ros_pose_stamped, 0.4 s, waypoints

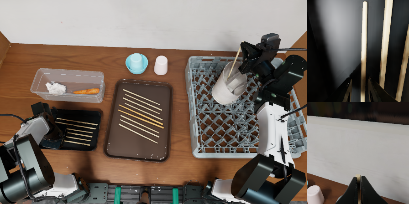R 472 -322 373, 93 36 -5, 36 -93 3, 3. L 209 386 17, 1 13 -99, 99 -14 -1, 17. Camera 8 -4 869, 43 -2 -90, 2 -100 3
right_pose: {position: {x: 0.4719, y: -0.3221, z: 0.3727}, orientation: {x: -0.712, y: -0.142, z: -0.678, w: 0.115}}
right_gripper: {position: 0.0034}
left_pose: {position: {x: 0.2092, y: 0.3861, z: 0.0175}, orientation: {x: -0.752, y: -0.656, z: -0.045, w: 0.046}}
left_gripper: {position: 0.0171}

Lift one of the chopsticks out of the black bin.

right_pose: {position: {x: 0.4582, y: -0.3236, z: 0.3198}, orientation: {x: -0.713, y: -0.149, z: -0.675, w: 0.118}}
right_gripper: {position: 0.0000}
left_pose: {position: {x: 0.2049, y: 0.3833, z: 0.0095}, orientation: {x: -0.753, y: -0.656, z: -0.032, w: 0.048}}
left_gripper: {position: 0.0170}
